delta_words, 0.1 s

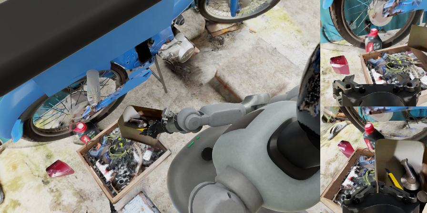R -94 994 283, -72 69 0, 30 31 90, 3. L -258 966 -39, -35 58 74, 91 1 42, 97. Camera 1281, 0 92 40, 100 0 0

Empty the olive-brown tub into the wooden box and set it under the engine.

R left 44 up 19 near 27 tipnear 5 tipleft 2 close 3 L right 0
